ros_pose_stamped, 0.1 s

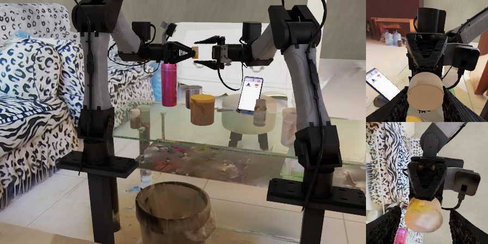R 384 106 258, -21 98 0, 1 0 100, 60. L 380 123 257, 19 -98 -1, -98 -19 2, 39. Camera -756 -209 412, 90 29 -32, 31 -95 0
right_pose: {position: {x: 0.3836, y: 0.1055, z: 0.2584}, orientation: {x: 0.071, y: -0.704, z: -0.703, w: 0.077}}
right_gripper: {position: 0.0595}
left_pose: {position: {x: 0.3797, y: 0.1234, z: 0.2565}, orientation: {x: 0.552, y: -0.446, z: 0.540, w: 0.452}}
left_gripper: {position: 0.0393}

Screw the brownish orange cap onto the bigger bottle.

right_pose: {position: {x: 0.3835, y: 0.1054, z: 0.2570}, orientation: {x: 0.072, y: -0.705, z: -0.702, w: 0.079}}
right_gripper: {position: 0.0590}
left_pose: {position: {x: 0.3798, y: 0.1236, z: 0.2566}, orientation: {x: 0.552, y: -0.446, z: 0.540, w: 0.452}}
left_gripper: {position: 0.0000}
